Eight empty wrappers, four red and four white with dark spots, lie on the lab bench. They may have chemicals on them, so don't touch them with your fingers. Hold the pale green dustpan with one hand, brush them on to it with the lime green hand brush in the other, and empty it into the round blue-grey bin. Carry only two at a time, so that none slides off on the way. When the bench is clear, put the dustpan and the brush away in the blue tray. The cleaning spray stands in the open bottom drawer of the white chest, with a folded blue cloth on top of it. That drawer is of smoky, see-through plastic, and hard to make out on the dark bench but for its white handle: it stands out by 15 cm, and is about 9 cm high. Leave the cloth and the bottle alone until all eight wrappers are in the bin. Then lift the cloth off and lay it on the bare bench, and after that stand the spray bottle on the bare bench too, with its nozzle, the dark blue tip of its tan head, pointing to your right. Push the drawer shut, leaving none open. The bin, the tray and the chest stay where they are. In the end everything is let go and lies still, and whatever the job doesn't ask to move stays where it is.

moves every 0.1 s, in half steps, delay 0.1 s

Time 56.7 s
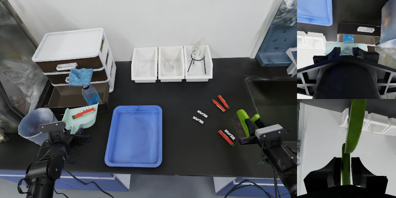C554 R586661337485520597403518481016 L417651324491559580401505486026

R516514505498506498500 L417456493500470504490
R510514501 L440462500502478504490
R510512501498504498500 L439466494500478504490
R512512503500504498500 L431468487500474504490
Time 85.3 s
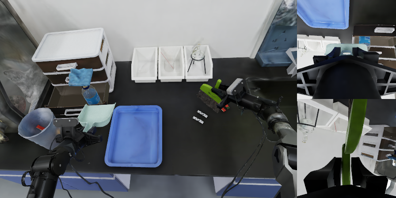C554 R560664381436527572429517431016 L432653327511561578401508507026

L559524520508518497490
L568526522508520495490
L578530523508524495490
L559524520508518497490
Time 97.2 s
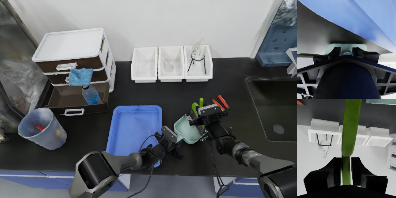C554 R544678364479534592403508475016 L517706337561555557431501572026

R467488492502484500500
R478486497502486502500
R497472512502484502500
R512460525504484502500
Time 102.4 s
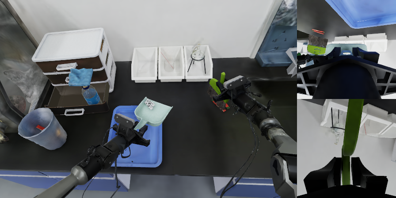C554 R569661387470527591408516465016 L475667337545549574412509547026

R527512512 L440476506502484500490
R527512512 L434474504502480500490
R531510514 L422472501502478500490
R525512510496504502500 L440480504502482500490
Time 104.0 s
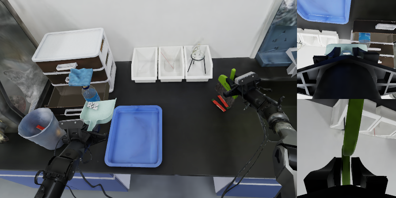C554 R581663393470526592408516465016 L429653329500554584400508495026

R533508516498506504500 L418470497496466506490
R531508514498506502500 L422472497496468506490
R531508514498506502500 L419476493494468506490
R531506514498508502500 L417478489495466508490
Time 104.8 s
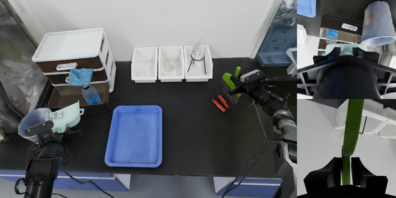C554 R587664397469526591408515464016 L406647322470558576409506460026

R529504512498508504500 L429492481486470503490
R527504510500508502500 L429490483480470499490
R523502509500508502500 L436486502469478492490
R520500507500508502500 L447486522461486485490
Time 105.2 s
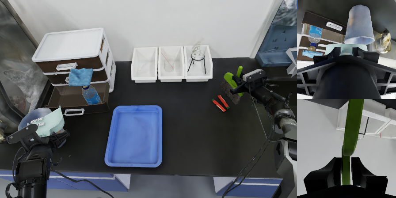C554 R590665398468526591408515464016 L395643315457563564419505441026

R516498507500508502500 L462494537461498481490
R514498505500508502500 L471500540463504478490
R514500505498510502500 L478506536471506484490
R516500505498510502500 L484510531477508487490
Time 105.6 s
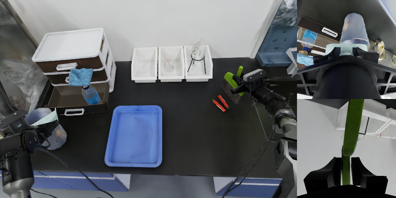C554 R590665398468526591408515464016 L390641319465579551421504439026

R514500505498510502500 L487510521486506495490
R512498503500508502500 L489512517490504497490
R506498502 L489514513492502499490
L489512513492502501490
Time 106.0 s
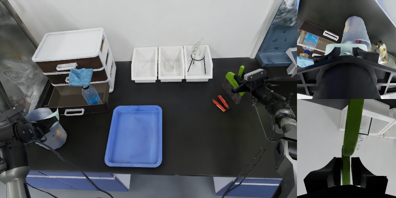C554 R592665399472525592406513468016 L390641320468581548420503441026

L491512513494502500490
L491512513494502500490
R496502498 L493510511
R496502498 L496502506
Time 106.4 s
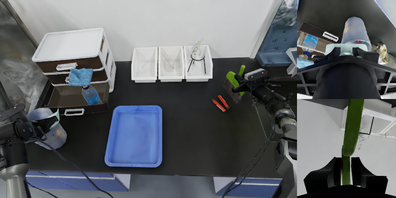C554 R593665399472525593406513468016 L389642321468582547419502441026

L502488502506504506490
L508478499513506509490
L524470500521514513490
L536466502525520516490
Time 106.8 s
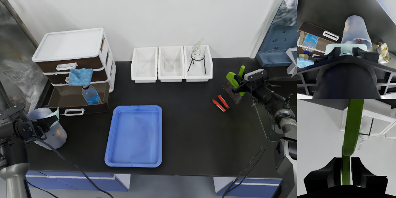C554 R593665399472526593406514468016 L390640322467580551418502443026

R500496500 L559480514525530512490
R500496500 L574494525522538507490
R500496500 L580510535516542501490
R498494500 L583520541512542497490
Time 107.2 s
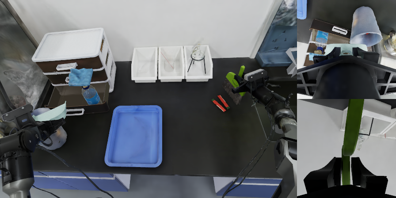C554 R593665399472526593406514468016 L398639324472573563410503457026

R498494500 L573520537510536497490
R498494500 L573520537510534495490
R500494500 L577522541510534495490
R500496500 L575520539510534495490
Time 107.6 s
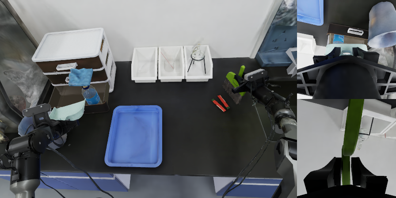C554 R592665399472526593406514468016 L409643329487572569403505476026

R500496500 L577524541508534493490
R500496500 L579528545508534493490
R500496500 L579528545507534491490
R500496500 L581528543507532491490
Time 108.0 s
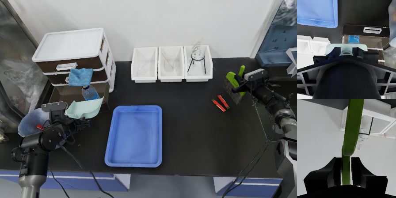C554 R592665398472526592406514468016 L422648336504570571400508498026

L583526543507532491490
L587526542507532491490
L562516530508522493490
L562514528508522493490
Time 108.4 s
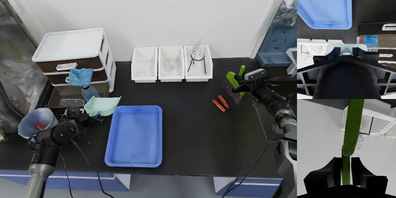C554 R592665398472526593406514468016 L433653341517569570401509514026

L570516531507524491490
L582522535507528491490
L566516526505520492490
L568514524507518491490
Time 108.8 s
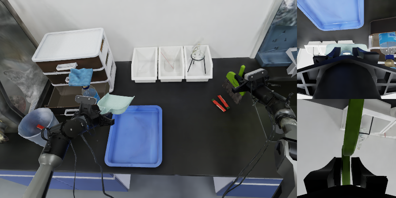C554 R592664399472526593406514468016 L444658347529568568405510530026

L574514527507520491490
L584516531507524489490
L568508522505520492490
L568502524507518491490
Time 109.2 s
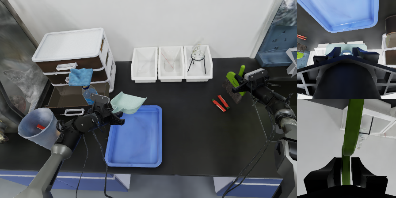C554 R592664399472526593406514468016 L455664352538567563410511542026

L576498527509520489490
L586502530509524489490
L570496521507518489490
L571494517507518489490
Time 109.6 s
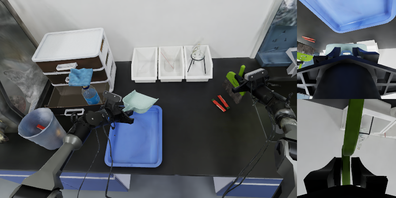C554 R592664399472526593406514468016 L465669357546566559416511553026

L577494519507518489490
L590496522509522489490
L573490513507518489490
R502502500 L575488513507518489490
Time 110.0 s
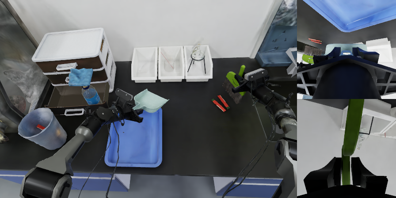C554 R592664399472526593406514468016 L476673361553564555423510563026

L581488513507520488490
L591490516509524487490
L575484507507520488490
L576482505507520486490
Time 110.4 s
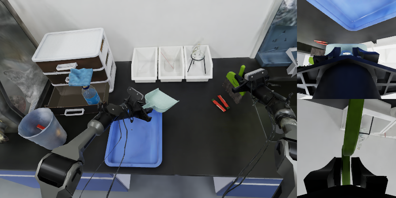C554 R592664399472526593406514468016 L486679366559563551430508571026

L583480507507522484490
L595482508509526483490
L582474499507522484490
R498502500 L584472496507522484490
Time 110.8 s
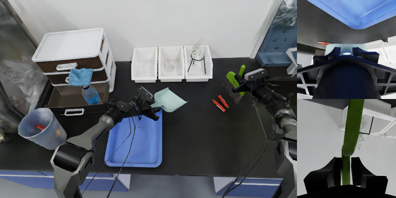C554 R592664399472526593406514468016 L496685371564561547437506577026

L590470498509524481490
L600470499511528479490
R500502500 L584462490507526480490
R500504500 L585458488507526480490
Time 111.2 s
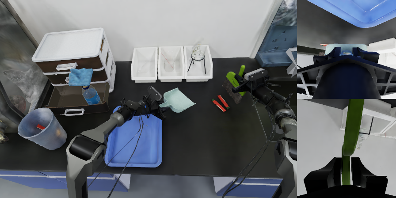C554 R592664399472526593406514468016 L507692375569559543444504583026

L594456490509528477490
L602456491510530475490
R500504500 L589450484509526477490
R500504500 L581442481509524477490
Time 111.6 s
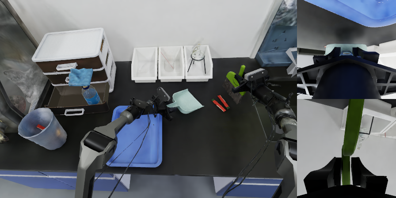C554 R592664399472525593406514468016 L517698378574556538453502588026

R500506500 L573434479508522475490
R500506500 L569428479508522475490
R500506500 L563424478506520476490
R498506500 L559420476506518476490
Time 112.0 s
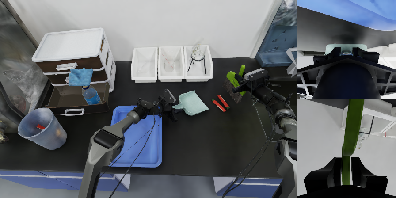C554 R593664399472525593406514468016 L523703379577554535458500591026

R498506500 L552414475504516476490
R498504500 L544408473505516478490
R500504500 L544406471505516478490
R500504500 L544408471505516478490
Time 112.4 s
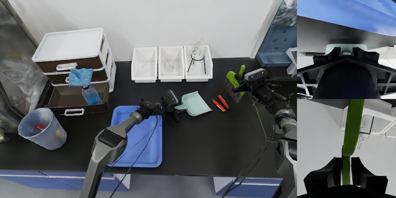C554 R593664399472525593406514468016 L526705380578552534461499592026

L546410471505516478490
L548410471504516476490
L544406471502516476490
L540400471502514476490
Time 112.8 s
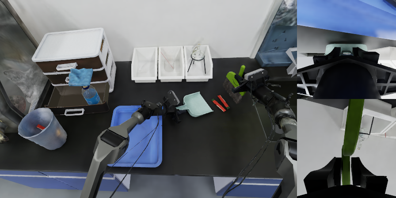C554 R593665399472525593406514468016 L528707380579552532463498593026

L536396472503512478490
L532396472503512478490
L532396472503512478490
L532396472503512478490
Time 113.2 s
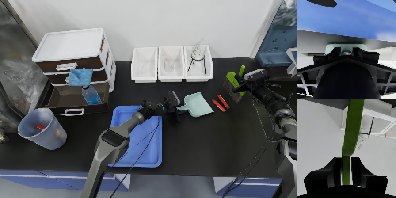C554 R593665399472525593406514468016 L529707380580551532464499593026

L528402474503510480490
L521420481503508486490
L511450489501506490490
L504480496
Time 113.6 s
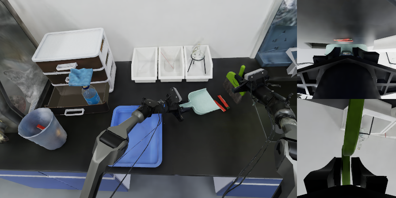C554 R593665399472525593406514468016 L533696377585544529468500595026

hold
L496502502
L496502502
L498502502
hold
R500514502496500500500 L500514500498498504490
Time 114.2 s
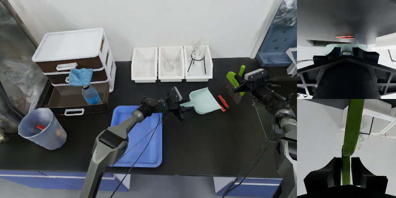C554 R593665399472525593406514468016 L534694377586543528469501595026

R500528504494500502500 L500526500497498508490
R502544504492500503500 L500540502497498514490
R504548504490500503500 L500548504497498516490
R502544504492500503500 L502552504497498516490
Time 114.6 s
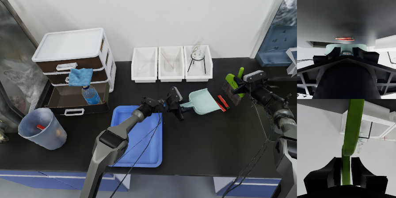C554 R593671399472529592406512467016 L533697377584547527468502595026

R502534504494500502500 L502550504497498516490
R500526502494500502500 L502542506499498514490
R500516502 L500532506501498510490
R500512502 L499528508503498510490
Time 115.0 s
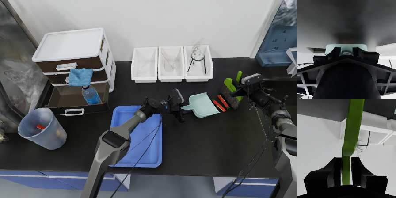C554 R593676399471532590406509467016 L534701376582552526468503595026

R500514502498500500500 L499528508503498510490
R502514502 L499530508501496510490
R502514502496500500500 L499530508501496510490
R502512502 L499528508503496508490
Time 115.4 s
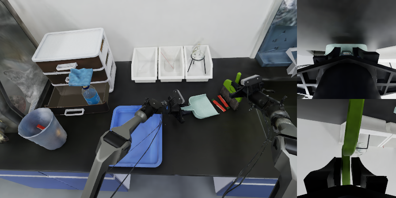C554 R593679399471533590406508467016 L533704376580555525468503595026

R500508502 L499522508504496506490
R500508502 L499518510504496506490
R500508502 L499516508504496506490
R502508502 L499516508504496506490
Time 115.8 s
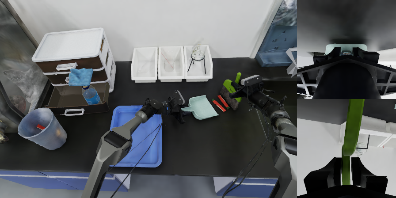C554 R593679399471533590406508467016 L534705376580555524469503595026

R502508502 L499514510504496504490
R502508502 L499514508504498504490
R502508500 L499512508
R502508500 L498508506
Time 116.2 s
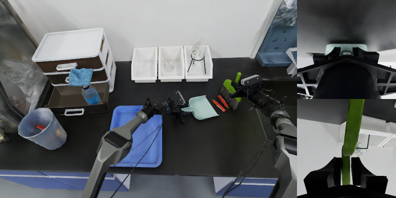C554 R593679400471533590406508467016 L534706377579556526468502595026

R502508500 L498508502
R502506500 L498506500
R502506500 L498506500
R500506500 L498506500
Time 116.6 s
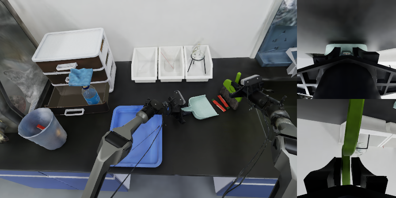C554 R593679400471533590406508467016 L534706377579556526468501595026

R500506500 L498506500
R502506500 L498506500
R502504500 L498506500
R502504500 L498504500
R500504500 L498504500
R502504500 L498504500
R502504500 L498504500
R502504500 L498504500
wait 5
R502506498500504500500
R502506498502508500500 L502502500
R494508494502508500500
R485508491500508500500
R471506486
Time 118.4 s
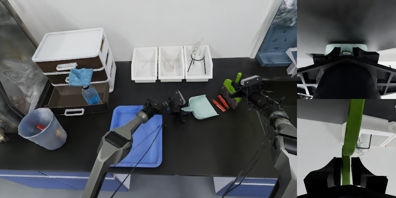C554 R593679400474531591405508470016 L534706377579556526468501595026

R461504483
R455504481
R451504481498502504500
R459502485498506504500
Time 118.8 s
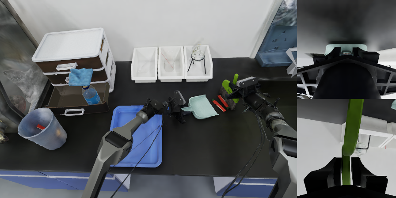C554 R589679398477532592404510472016 L534706377579556526468501595026

R467502488498510504500
R475502490498512504500
R479502489498514506500
R477500487498512504500
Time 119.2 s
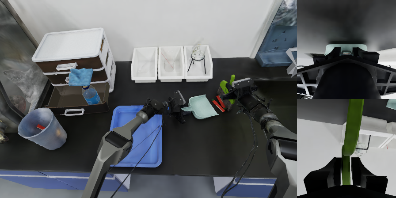C554 R586679397483532593403510479016 L534706377579556526468501595026

R475500488498512504500
R475500488498510502500
R475498488500508502500
R475498488500508502500
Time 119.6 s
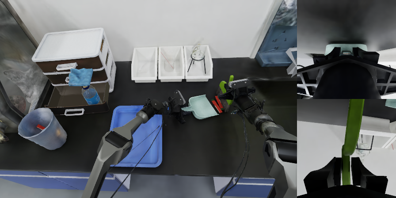C554 R584679396491533594401509488016 L534706377579556526468501595026

R475498488500508502500
R475496488500508502500
R475496488502508502500
R475496488502508500500
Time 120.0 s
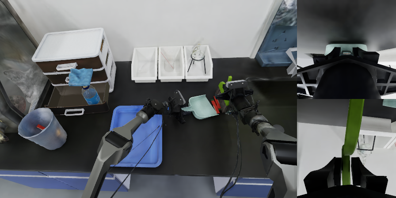C554 R582679395497534594400508494016 L534706377579556526468501595026

R475496490502508500500
R477494489502508500500
R477494489502508500500
R477494489502508498500
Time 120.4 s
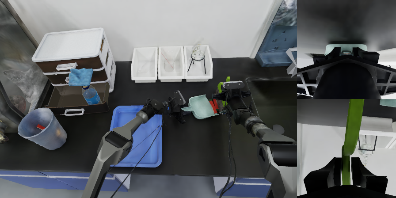C554 R580679394502534594400507500016 L534706377579556526468501595026

R479494487502510498500
R479494487502510498500
R479492487502510496500
R481492489502508496500
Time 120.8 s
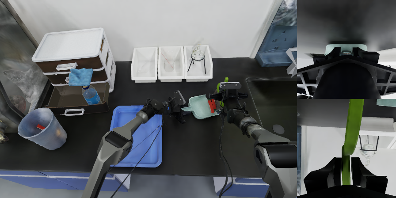C554 R578679393510535593401507508016 L534706377579556526468501595026

R481492489502508496500
R479492489504510498500
R477494487504510498500
R475494488502510500500
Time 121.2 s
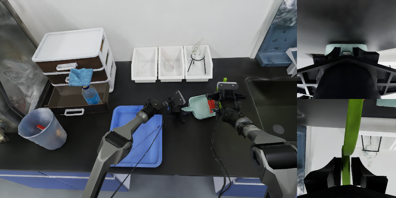C554 R576679392516535592401508514016 L534706377579556526468501595026

R477494487502508498500
R471494490502506498500
R465494490
R452492495504494500500
